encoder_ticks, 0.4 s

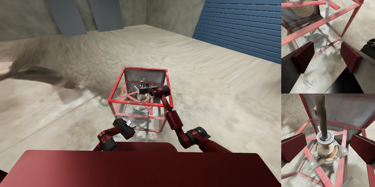R joints 139 -105 -108 -62 -8 58 15, 728 -45 492, 81 15 -57, 19 -98 0, 87. L joints -75 -96 145 -118 20 68 -4, 418 71 359, 52 -48 -71, -68 -74 0, 51. Torso joints 193. Base. Camera 96 1 1084, 69 0 -73, 1 -100 0
3632,858,823,1348,1953,2712,2214,87,1195,960,3695,711,2278,2817,1998,51,193,0,0,2048

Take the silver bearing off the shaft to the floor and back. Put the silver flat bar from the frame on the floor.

3636,853,819,1382,1946,2685,2225,86,1186,958,3687,728,2267,2802,1997,45,193,0,0,2048
